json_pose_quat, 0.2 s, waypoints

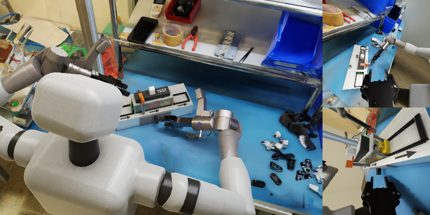R 424 -70 58, 5 90 -43, 29 -42 -86, 41. L 374 67 262, 27 -79 -55, -80 -50 33, 49. Camera -310 -292 1108, 60 19 -78, 31 -95 0
{"right": {"position": [0.424, -0.070, 0.058], "rotation": [0.526, -0.837, -0.110, -0.101], "gripper": 0.041}, "left": {"position": [0.374, 0.067, 0.262], "rotation": [0.347, 0.805, -0.358, 0.323], "gripper": 0.049}}

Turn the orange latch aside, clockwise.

{"right": {"rotation": [0.525, -0.838, -0.110, -0.101], "gripper": 0.040}, "left": {"position": [0.374, 0.039, 0.256], "rotation": [0.339, 0.806, -0.380, 0.303], "gripper": 0.047}}
